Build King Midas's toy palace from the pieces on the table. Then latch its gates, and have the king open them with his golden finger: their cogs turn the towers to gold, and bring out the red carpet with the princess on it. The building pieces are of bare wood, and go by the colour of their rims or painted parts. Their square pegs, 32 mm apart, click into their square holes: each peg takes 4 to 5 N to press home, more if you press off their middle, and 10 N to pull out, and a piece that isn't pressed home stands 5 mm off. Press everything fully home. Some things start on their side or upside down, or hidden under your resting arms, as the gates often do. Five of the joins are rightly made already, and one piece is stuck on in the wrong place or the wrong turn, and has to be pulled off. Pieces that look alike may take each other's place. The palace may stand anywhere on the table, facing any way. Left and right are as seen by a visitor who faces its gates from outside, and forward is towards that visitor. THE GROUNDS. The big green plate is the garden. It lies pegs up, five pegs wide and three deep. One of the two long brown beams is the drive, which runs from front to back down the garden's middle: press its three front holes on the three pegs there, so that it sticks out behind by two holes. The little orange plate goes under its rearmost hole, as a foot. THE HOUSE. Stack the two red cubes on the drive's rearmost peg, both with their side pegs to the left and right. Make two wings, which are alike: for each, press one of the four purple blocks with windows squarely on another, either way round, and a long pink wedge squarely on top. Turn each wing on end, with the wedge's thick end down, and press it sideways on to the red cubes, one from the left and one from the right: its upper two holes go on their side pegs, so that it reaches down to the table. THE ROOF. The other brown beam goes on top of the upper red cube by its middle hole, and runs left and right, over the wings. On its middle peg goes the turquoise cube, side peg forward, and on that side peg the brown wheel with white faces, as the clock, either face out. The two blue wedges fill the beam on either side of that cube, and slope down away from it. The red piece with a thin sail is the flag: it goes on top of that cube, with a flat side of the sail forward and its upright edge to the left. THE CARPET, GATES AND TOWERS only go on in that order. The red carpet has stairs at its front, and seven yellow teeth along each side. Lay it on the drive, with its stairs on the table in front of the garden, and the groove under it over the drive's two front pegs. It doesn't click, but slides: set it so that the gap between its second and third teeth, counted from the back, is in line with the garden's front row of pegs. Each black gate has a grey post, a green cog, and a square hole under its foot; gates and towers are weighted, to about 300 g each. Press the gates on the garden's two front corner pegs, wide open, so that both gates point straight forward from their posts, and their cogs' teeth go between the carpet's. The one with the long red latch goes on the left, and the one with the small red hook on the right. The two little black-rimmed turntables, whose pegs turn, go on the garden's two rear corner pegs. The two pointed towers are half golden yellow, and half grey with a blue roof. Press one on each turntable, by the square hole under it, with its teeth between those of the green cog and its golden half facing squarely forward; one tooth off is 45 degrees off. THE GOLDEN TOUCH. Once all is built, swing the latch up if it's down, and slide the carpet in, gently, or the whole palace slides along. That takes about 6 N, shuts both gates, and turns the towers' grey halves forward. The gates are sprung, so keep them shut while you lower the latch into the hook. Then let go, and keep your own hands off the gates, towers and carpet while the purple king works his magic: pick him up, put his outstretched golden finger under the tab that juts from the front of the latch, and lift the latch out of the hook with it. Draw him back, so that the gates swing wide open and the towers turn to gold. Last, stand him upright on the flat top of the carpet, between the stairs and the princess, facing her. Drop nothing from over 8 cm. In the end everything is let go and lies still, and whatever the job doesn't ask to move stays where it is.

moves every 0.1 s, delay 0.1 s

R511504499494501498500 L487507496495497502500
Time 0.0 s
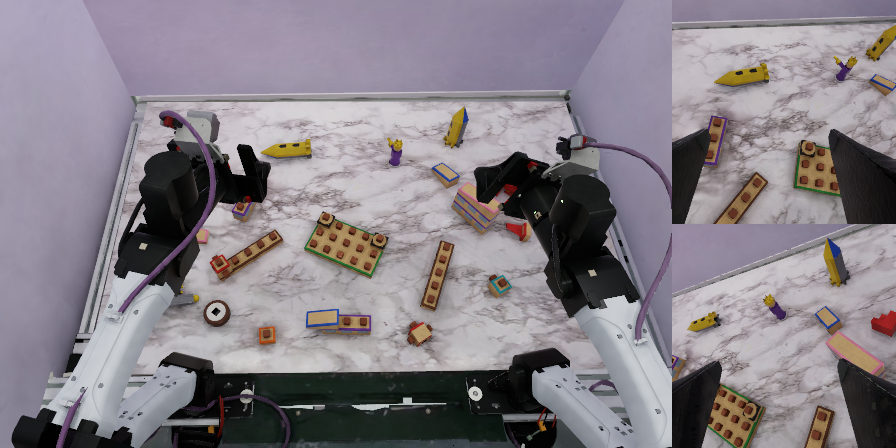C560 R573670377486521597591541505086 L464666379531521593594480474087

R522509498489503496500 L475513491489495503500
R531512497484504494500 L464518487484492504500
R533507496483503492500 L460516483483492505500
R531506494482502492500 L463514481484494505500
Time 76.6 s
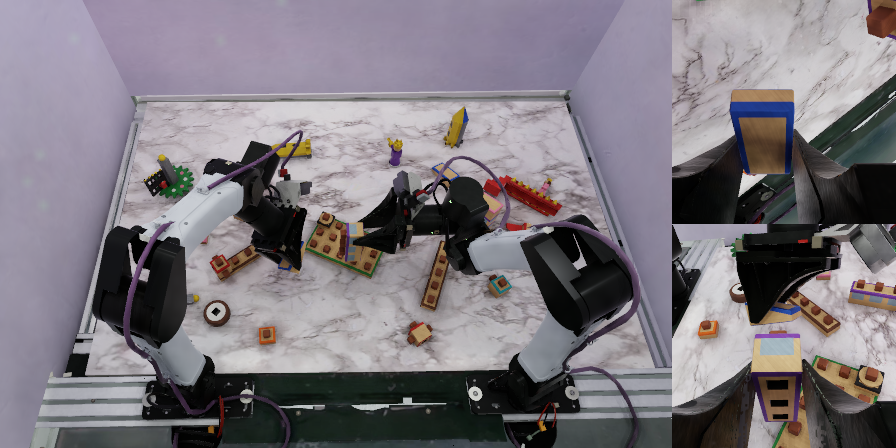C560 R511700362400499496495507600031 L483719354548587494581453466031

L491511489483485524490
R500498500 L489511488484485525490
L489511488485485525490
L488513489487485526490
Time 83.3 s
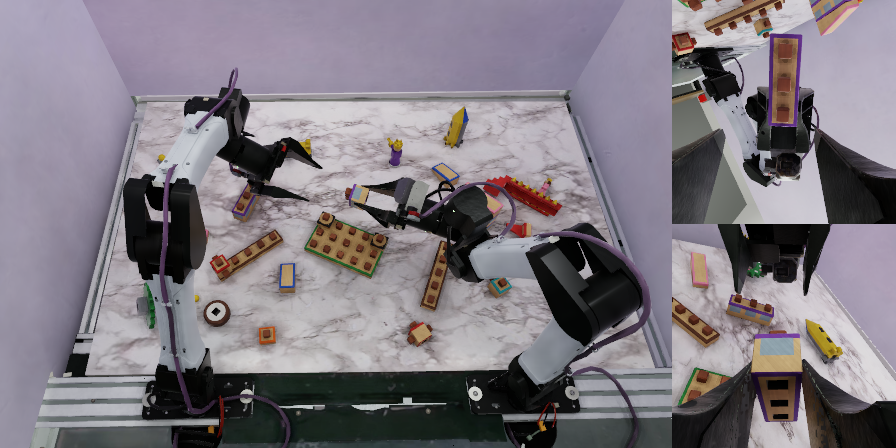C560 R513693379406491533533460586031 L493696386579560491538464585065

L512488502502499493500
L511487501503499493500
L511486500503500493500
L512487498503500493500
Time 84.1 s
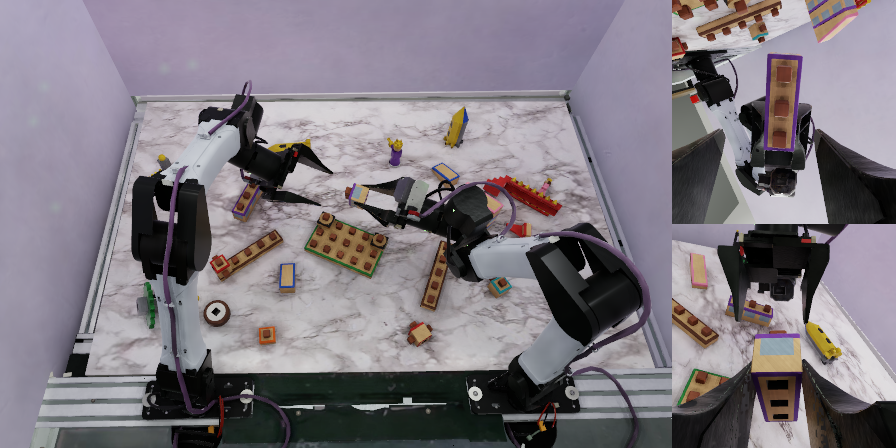C560 R513693379406491533533460585031 L498700386580559491536466587065

R500502500 L504479498504501494500
R500502500 L504478498503501494500
L504479498503501494500
L504479498504501494500
L504479499504501494500
L504479498504501494500
L504479498504501494500
L504479498504501494500
L504479498503501494500
L504479498503501494500
L504479498503501494500
L504479498504501494500
L504479498504501494500
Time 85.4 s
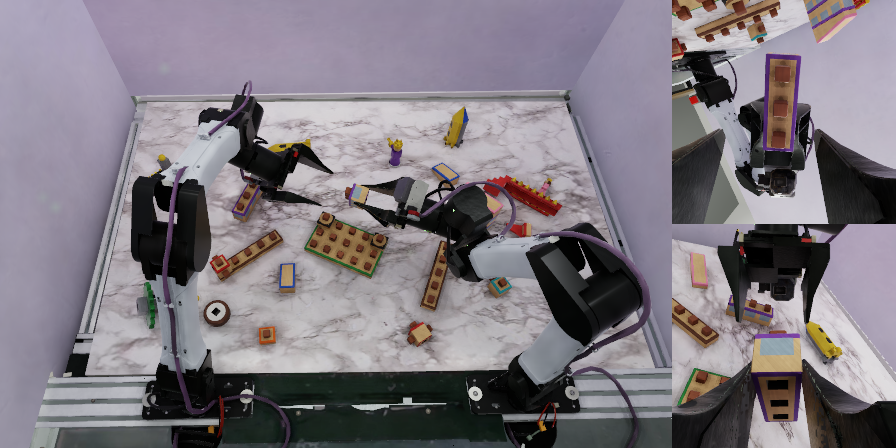C560 R513693379406491533533460586031 L498700386580559491535465587065

L504480499504501494500
L503481499503501495500
L503483499503501495500
L503483499503501495500
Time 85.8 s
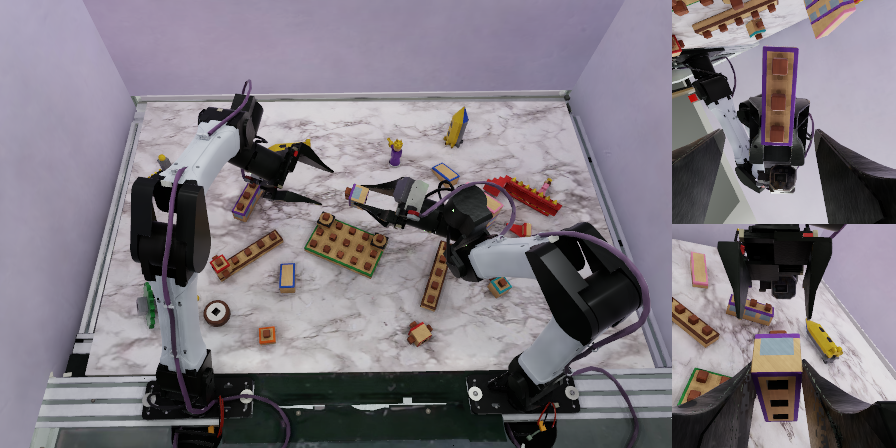C560 R513693379406492533533461586031 L498699386581558491535464587065

L503483499503501495500
L503484499503501495500
L503484500503501495500
L503484500503501496500
L503484500503501496500
L503484500504501496500
L503484500503501496500
L502485500503501496500
L502485500503501496500
L502485500503500496500
L502485500503500496500
L502485500503501496500
L502485499503501496500
L502485499503501496500
L502485500503501496500
L502485500503501496500
L502485500503501496500
L502485500503501496500
L502485500503501496500
L502486499503501496500
L501489498503500497500
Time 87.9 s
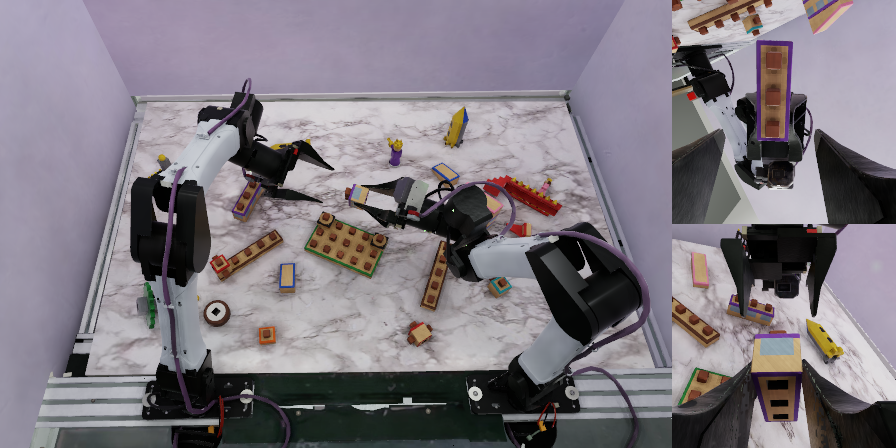C560 R513693379406492533533461586031 L498697387582557492534463586065

L501492498
L500496499
hold
L500502499
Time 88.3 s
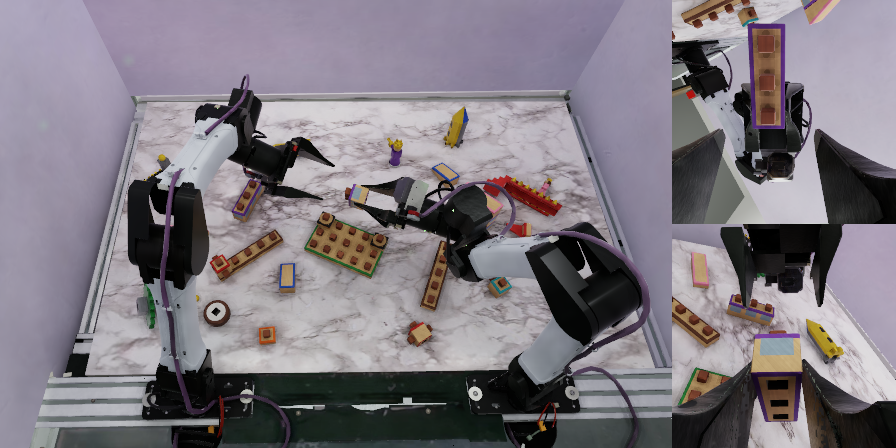C560 R513693379406492533533461586031 L499694386583555493534460585065

L500502499
L500502499
L500503499
L500503499
L500503499
L500503499
L500503499
L500503499
L500502499
hold
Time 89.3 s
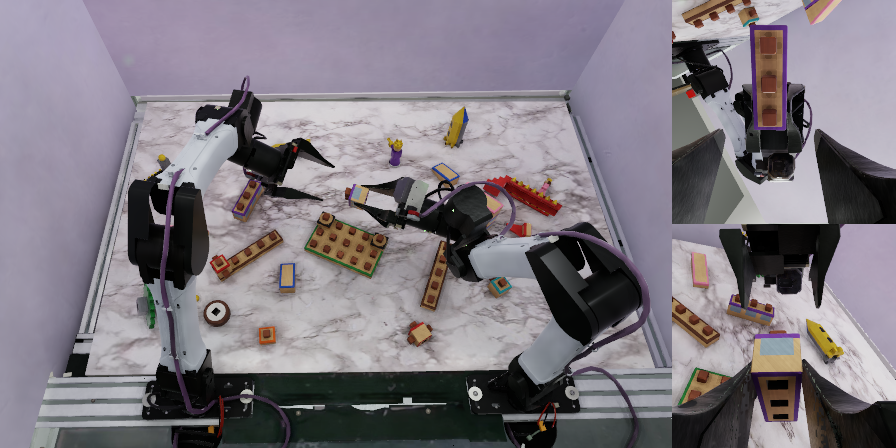C560 R513693379406492533533461586031 L499695386583555493534461586065

hold
hold
hold
hold
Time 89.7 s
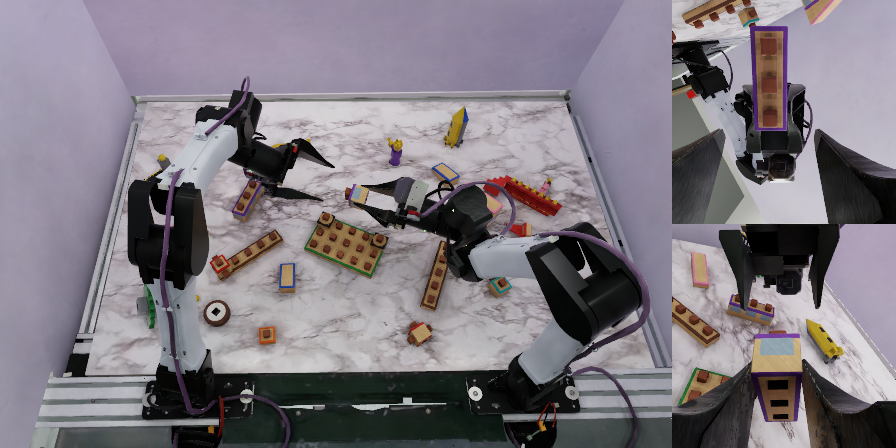C560 R513693379406492533533461586031 L499695386583555493534460585065

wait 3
L507503498
L513506496499501499500
L519508495
L522508496
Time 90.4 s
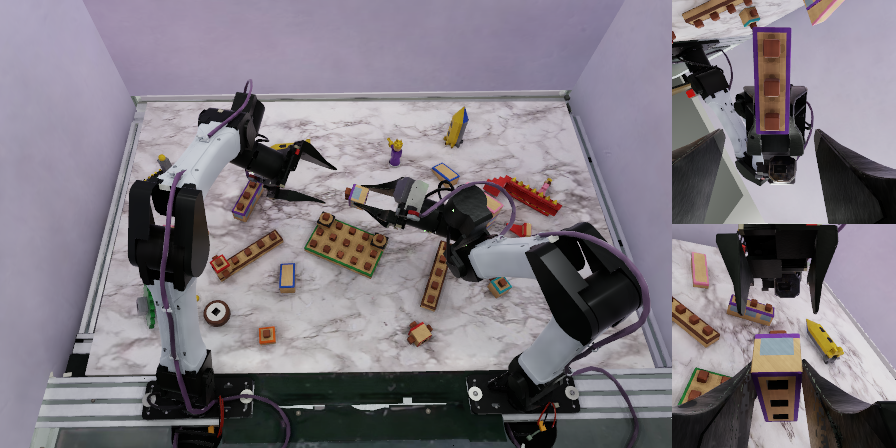C560 R513693379406492533533461586031 L501696385583555492534461586065

L519508499
L516507501
L514507504503499499500
L514507504503499500500
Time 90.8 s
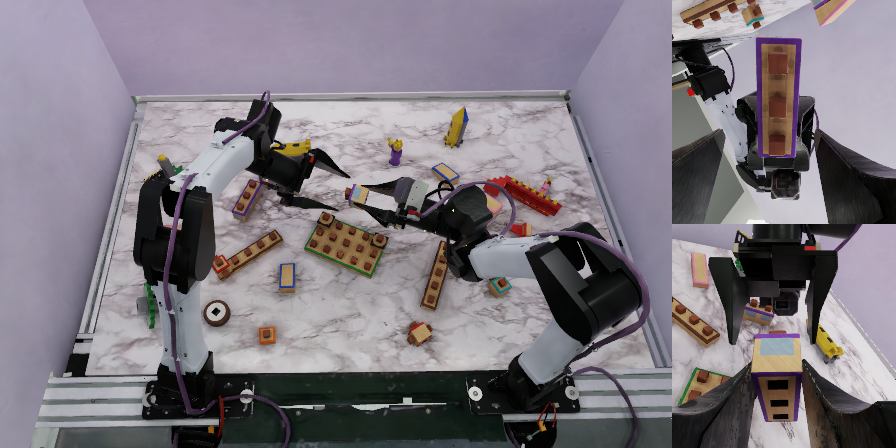C560 R513693379406492533533461586031 L507699383583554490535462586065

L513508504
L512507504
L510508504
L506507505
